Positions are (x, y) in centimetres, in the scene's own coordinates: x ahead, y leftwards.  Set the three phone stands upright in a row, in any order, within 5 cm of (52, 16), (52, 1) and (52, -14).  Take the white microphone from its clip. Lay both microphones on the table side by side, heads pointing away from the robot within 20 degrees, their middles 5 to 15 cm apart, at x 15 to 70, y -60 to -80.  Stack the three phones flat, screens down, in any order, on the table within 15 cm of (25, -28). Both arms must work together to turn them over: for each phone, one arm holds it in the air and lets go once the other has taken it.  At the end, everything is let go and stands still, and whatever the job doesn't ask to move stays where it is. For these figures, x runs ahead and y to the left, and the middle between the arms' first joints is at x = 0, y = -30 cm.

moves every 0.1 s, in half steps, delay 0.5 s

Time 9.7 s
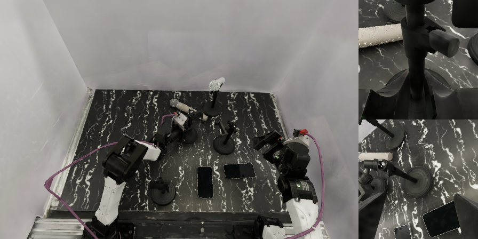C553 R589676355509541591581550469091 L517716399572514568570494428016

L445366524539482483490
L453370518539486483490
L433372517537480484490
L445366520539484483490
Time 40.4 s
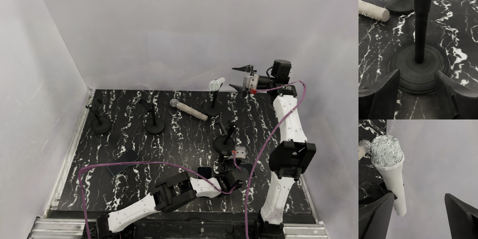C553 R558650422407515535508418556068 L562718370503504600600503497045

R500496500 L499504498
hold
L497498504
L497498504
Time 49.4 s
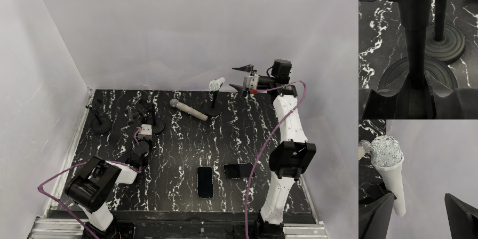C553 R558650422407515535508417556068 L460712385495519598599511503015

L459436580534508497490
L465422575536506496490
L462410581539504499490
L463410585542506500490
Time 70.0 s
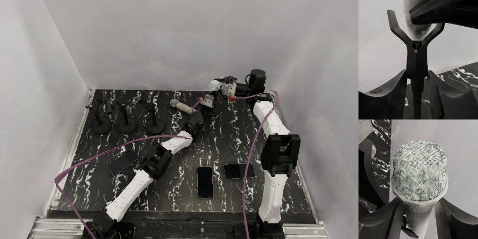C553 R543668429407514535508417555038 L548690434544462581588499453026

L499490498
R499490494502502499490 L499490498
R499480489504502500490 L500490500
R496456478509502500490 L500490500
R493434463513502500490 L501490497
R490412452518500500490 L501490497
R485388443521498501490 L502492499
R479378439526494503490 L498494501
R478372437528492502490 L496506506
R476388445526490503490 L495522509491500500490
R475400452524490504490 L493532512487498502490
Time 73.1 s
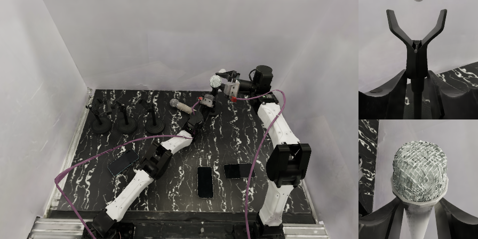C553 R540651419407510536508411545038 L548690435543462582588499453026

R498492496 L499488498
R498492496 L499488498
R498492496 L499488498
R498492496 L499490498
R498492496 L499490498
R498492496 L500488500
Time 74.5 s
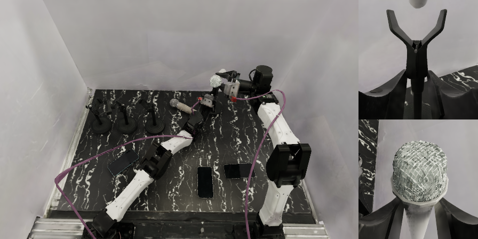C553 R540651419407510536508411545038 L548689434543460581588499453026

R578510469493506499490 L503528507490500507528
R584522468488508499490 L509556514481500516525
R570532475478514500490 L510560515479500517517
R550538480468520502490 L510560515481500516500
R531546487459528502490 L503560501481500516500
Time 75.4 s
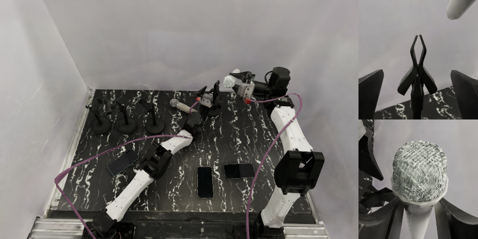C553 R554646414410510542511411544038 L547682433541451577588497452090

R529558499450542502490 L462484414495508485500
R521550498457534503490 L469476422493508481500
R522546496459536502490 L479472434485512474500
R527542491459538502490 L485478447476516469500
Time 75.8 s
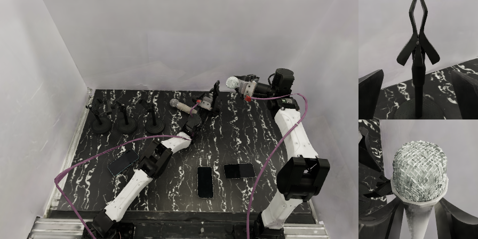C553 R558648412417517553518418555038 L545693431544463582588500452090

R536540487456542501490 L490494452465522468500
R540540483456542501490 L493502454459524466500
R548546479456544501490 L496506455456526468500
R552556475454544502490 L497516457452528470500
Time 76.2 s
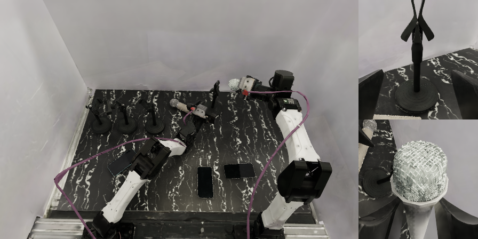C553 R563654412427529562529431566038 L539693419546466582586497450090

R561566470453546500490 L496524455448528472500
R567570468453544500490 L495528453449530474500
R572572465456544501490 L491530453450528475500
R582574462458544500490 L483530455451526477500
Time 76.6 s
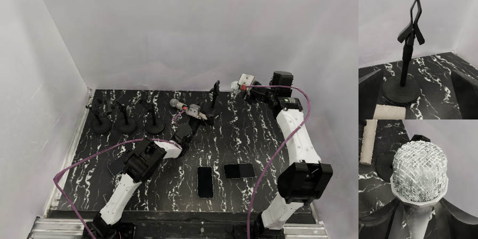C553 R568659410439541568541443571038 L537688411548469582580478445090

R572564469465536501490 L482530469458520483500
R567572465465534501490 L478530468460520482500
R566580461462532500490 L476528465461520483500
R561584461465530501490 L475534463462518485500
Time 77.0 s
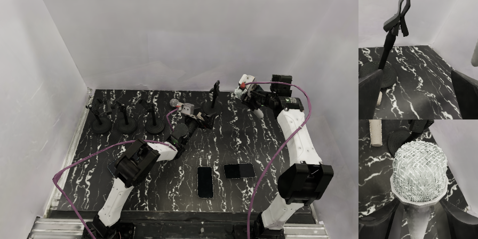C553 R575667405452555568554458573038 L536685402555477580568457441090

R566586457462534500490 L470526457459520484500
R568592456461536501490 L466520452460520482500
R559580460463532502490 L468524458462518485500
R560584460461534501490 L463522451461520483500
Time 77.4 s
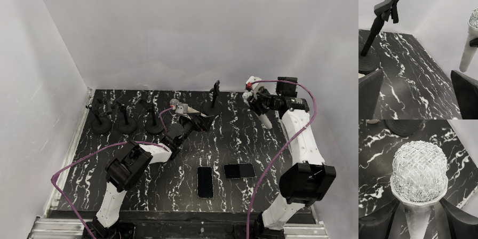C553 R585673402463565567565467568038 L534684396562483577556441442090

R563594456457536503490 L459522444458522483500
R551590462462530503490 L466530452463518487500
R552598461457534503490 L462522449462518485500
R551602458455536504490 L459518444459520484500
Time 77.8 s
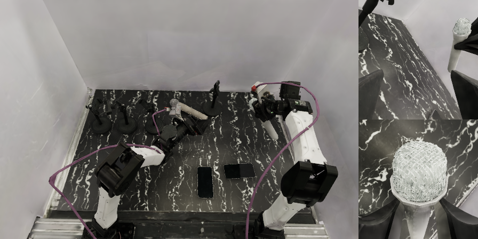C553 R594680396472573562574475562038 L529684389567489573546428447090

R542594462457532503490 L462528449461518488500
R545590460457534503490 L456524446460518486500
R544584458457534503490 L455522444460520486500
R540574463463532502490 L458530445461520488500
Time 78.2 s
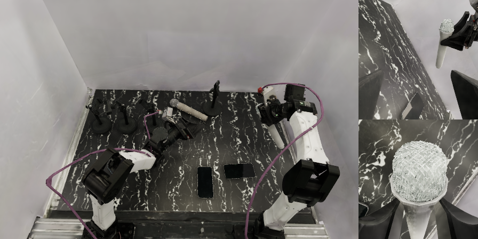C553 R602685392481580557582481554038 L523682380573493568535418454090

R541568465463534502490 L452524443460520486500
R540564463462534500490 L451520437460520486500
R534560465463534502490 L451524437460520486500
R535564463461534501490 L451518435460520486500
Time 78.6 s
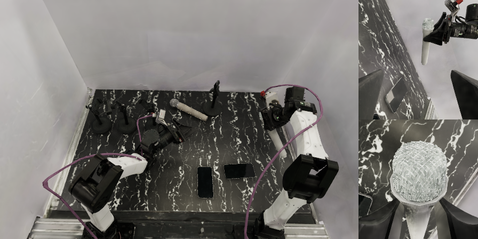C553 R607693387487587547589489545038 L517680372578495563524410463090

R534564457461536501490 L449518436458522487500
R533562457461534501490 L449522436458522487500
R536568451458538500490 L451522437459520489500
R540574449453542500490 L455524440459520489500
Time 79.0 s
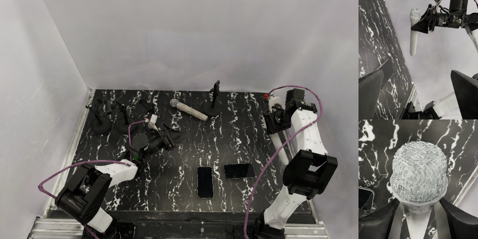C553 R612699383493592538594494534038 L509680362583497556514405473090

R535594452458538500490 L471528459465516492500
R528604457462532500490 L485528478471512496500
R518604460470524501490 L497532495476506501500
R513600467474518502490 L499534503479504502500
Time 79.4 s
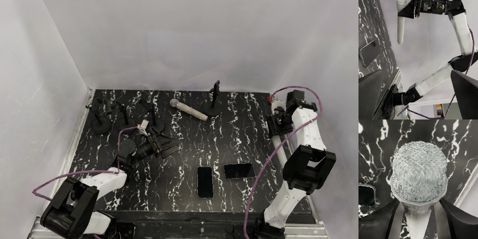C553 R616703380496596527598498521038 L501677353587496550505401484090

R512586474479514502490 L498534505481500502500
R510578480482510500490 L497534508482500504500
R508572480485508501490 L497532508484498503500
R506572479485506501490 L497530508487498504500
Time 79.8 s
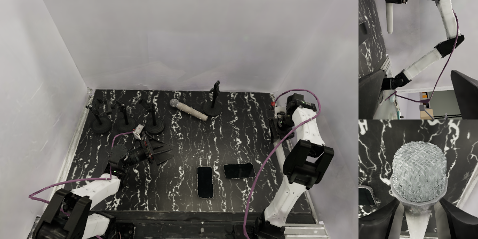C553 R620711376500599515600499507038 L496676346590495543499400492090

R505570478485506501490 L498520505492498502500
R505568478485506501490 L500508504
R505568478483506502490
R505566478483506502490 L499496503
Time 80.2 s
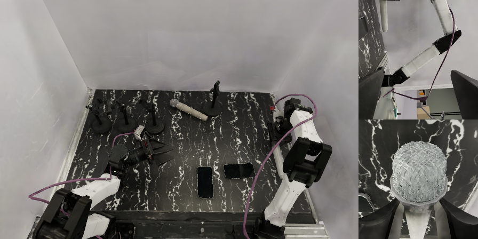C553 R621718375500599511600500503038 L496677345591497542499400495090

R505566478483506502490 L499494503
R503560474483506502490 L501494502
R504554471483506502490 L501496502
R504548471483506502490 L501496502
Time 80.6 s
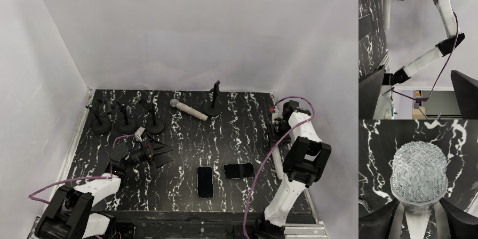C553 R621722375500599512600500502038 L496681346590501543500400501090

R502546472483506502490 L500496500
R504546471483506502490 L500496500
R504546471483506502490
R502542472483504502490
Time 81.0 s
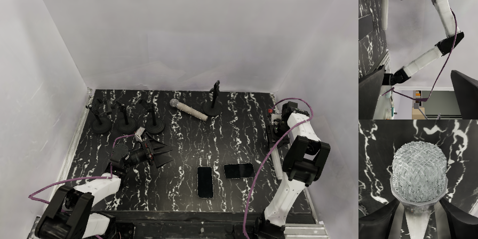C553 R621724376500599512600500502038 L496681346590501543500400502090

R501528479489504501490
R500510491
R499498498
R500496500
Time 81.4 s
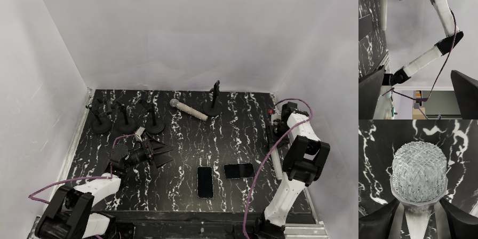C553 R621726375500599511600500502038 L496680346590500543500400501090

R499496498
R499496498
R500496500
R500496500
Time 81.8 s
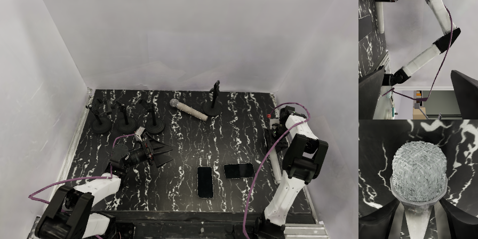C553 R622731372500600505600500500038 L496680346590500543500400500090

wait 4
R500496500500498500528
R500496500500498500528
R500496500500498500527
hold
hold
R499496503
R499496503
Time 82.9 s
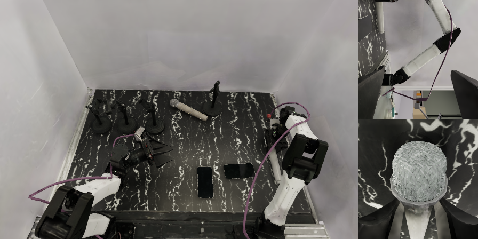C553 R622731372500600504600500499051 L496680346590500543500400500090

R501482502
R500466500
R500434496
R502404495
R490378489505506497500
R476368478507512497500
R448408461508526498500
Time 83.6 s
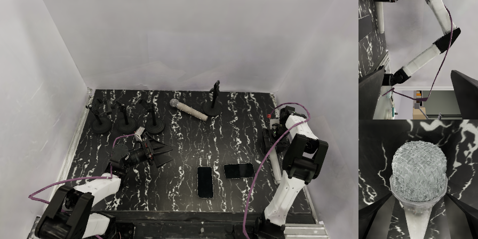C553 R622731372500600504600500499065 L496680346590500543500400500090

R427450455508538498500
R436486464504534500500
R428514475504536500500
R428524488510542497500
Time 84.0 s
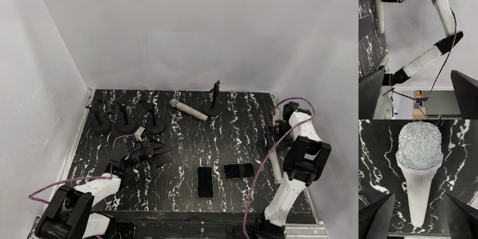C553 R622720371500600506600500499065 L496680346590500543500400500090

R437524489511540495500
R431516491517544494500
R432512497522550491500
R430516494523556493525
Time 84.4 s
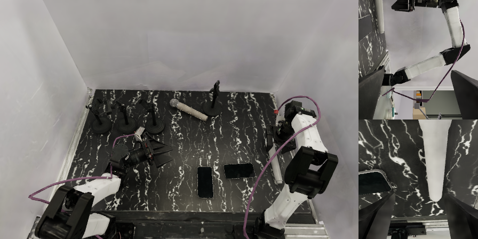C553 R614710363502600507599499485065 L496680346590500543500400500090

R432516493523560493525
R441514502523562493518
R451516504523564493500
R458514505525564492500
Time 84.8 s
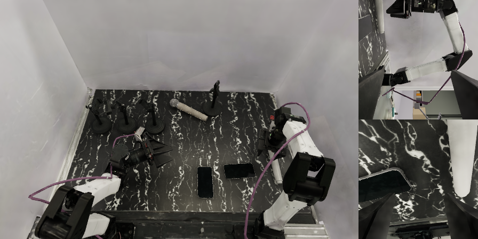C553 R604714357505600508595498468065 L496680346590500543500400500090

R462514505525564492500
R468510507526564494500
R471506510526566494500
R478506510526566494500
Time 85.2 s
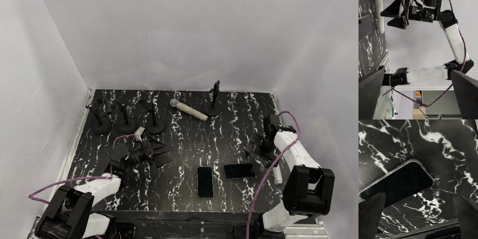C553 R593716352510599513584498445090 L496680346590500543500400500090

R480506510523562493500
R489506510519548493500
R491506509519548493500
R493506508519550493500
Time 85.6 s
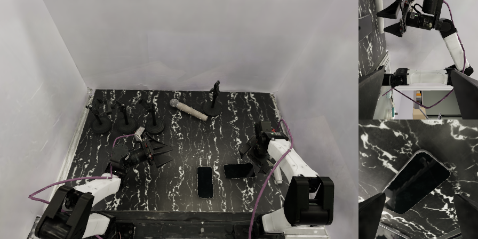C553 R587718350517597517566502425090 L496680346590500543500400500090

R489506505521556492500
R491504504522558491500
R495504503521554492500
R498504501518550491500
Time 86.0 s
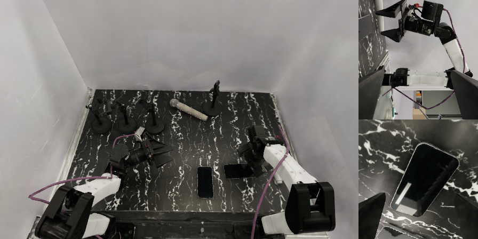C553 R584718349524595520545507411090 L496680346590500543500400500090

R503504501512536492500
R506504499507524492500
R508506498503512492500
R507506497498506492500
